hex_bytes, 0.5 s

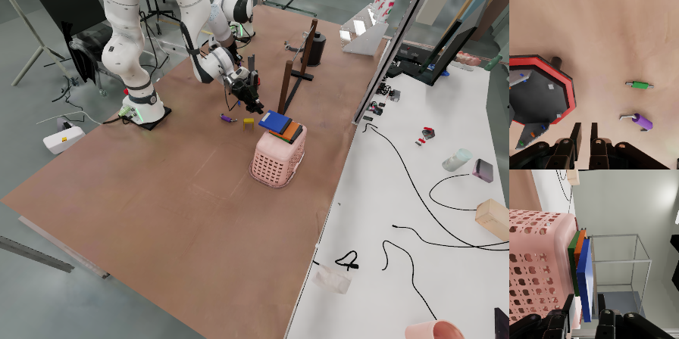R 63 668 803, 61 4 -79, 0 -100 -5, 30. L -59 739 1282, 28 88 39, -72 -7 69, 14. Camera 871, 5 81 58, 100 -6 0

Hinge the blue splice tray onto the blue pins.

8587827BE78B84A7C3A77800800800800800800D75
